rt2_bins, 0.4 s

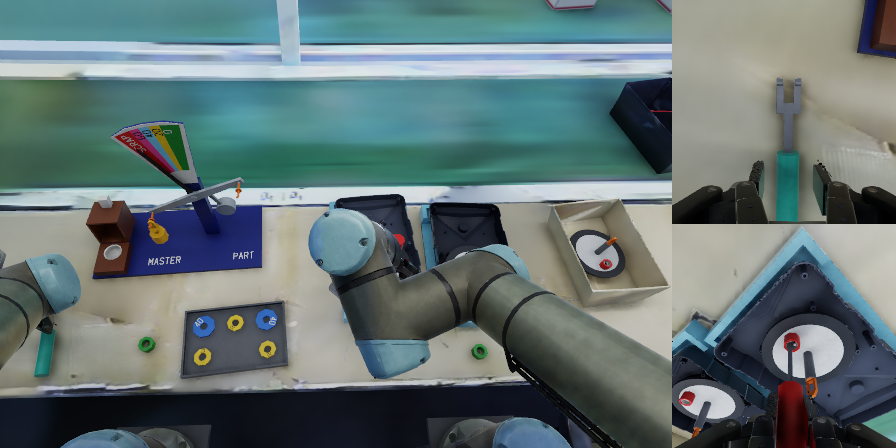R 340 -135 146, 38 -35 -86, 67 74 0, 22. L 242 525 53, 0 0 -100, 19 -98 0, 43. Camera 4 1 799, 53 -5 -85, -3 -100 4

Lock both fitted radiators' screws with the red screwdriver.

0 127 127 133 128 128 150 254 128 128 128 128 128 128 133
